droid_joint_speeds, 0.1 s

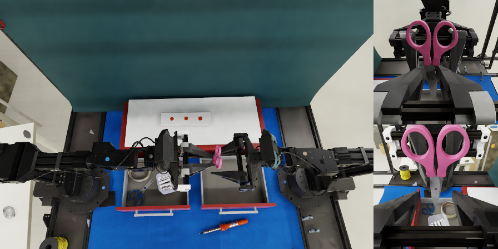R joints 0 -27 28 4 7 -4, -4 -46 407, -1 99 -14, 100 1 0, 44. L joints 0 -12 11 -2 8 3, -3 -35 431, 1 -99 -13, -100 0 -1, 14. Camera -158 30 1012, 41 0 -91, -2 -100 0

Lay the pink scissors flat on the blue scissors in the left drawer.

[-0.01, 0.00, -0.01, 0.08, 0.03, -0.08, 0.28, 0.00, 0.00, 0.00, 0.00, 0.00, 0.00, 0.97]
